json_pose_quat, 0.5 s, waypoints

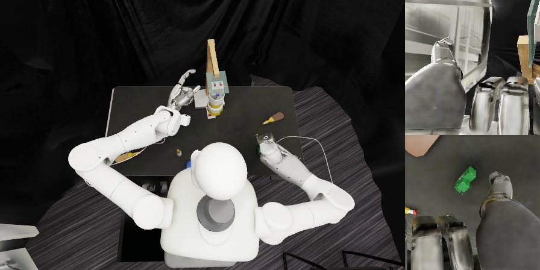R 402 -272 74, 1 -25 -97, -100 -6 0, 90, tips -55 -50 201, -53 -156 200, -17 -80 100, 3 -81 93, 21 -87 83. L 515 101 500, 35 -85 39, 92 24 -31, 92, tips -49 53 200, -50 161 198, -13 80 100, 8 81 93, 26 87 83. Camera 1 43 1275, 35 2 -94, 9 -100 1
{"right": {"position": [0.402, -0.272, 0.074], "rotation": [0.087, 0.721, -0.681, 0.090], "gripper": 0.090, "thumb": [-0.055, -0.050, 0.201], "index": [-0.053, -0.156, 0.200], "middle": [-0.017, -0.080, 0.100], "ring": [0.003, -0.081, 0.093], "little": [0.021, -0.087, 0.083]}, "left": {"position": [0.515, 0.101, 0.500], "rotation": [0.604, 0.223, 0.504, -0.576], "gripper": 0.092, "thumb": [-0.049, 0.053, 0.200], "index": [-0.050, 0.161, 0.198], "middle": [-0.013, 0.080, 0.100], "ring": [0.008, 0.081, 0.093], "little": [0.026, 0.087, 0.083]}}

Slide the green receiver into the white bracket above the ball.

{"right": {"position": [0.404, -0.274, 0.074], "rotation": [0.086, 0.722, -0.680, 0.094], "thumb": [-0.055, -0.051, 0.201], "index": [-0.053, -0.155, 0.200]}, "left": {"position": [0.515, 0.101, 0.501], "rotation": [0.605, 0.224, 0.503, -0.575], "gripper": 0.094, "thumb": [-0.049, 0.054, 0.200], "index": [-0.049, 0.160, 0.199]}}
